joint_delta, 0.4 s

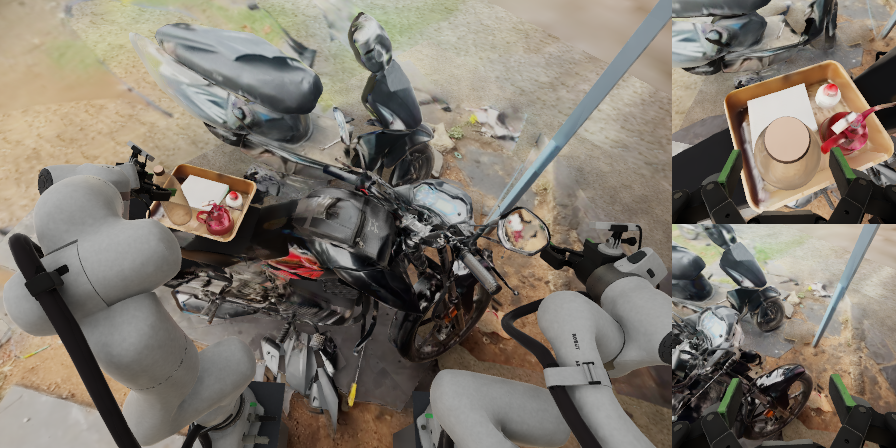R joints -9 -70 -37 -173 -4 159 -38, 354 -495 1199, 85 0 -53, 3 -100 4, 91. L joints 37 7 -3 -124 -60 137 112, 569 564 1054, 61 -30 -73, -50 -86 -7, 91. Camera -120 23 1950, 54 2 -84, 6 -100 2

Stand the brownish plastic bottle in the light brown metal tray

L500496501500501491496500
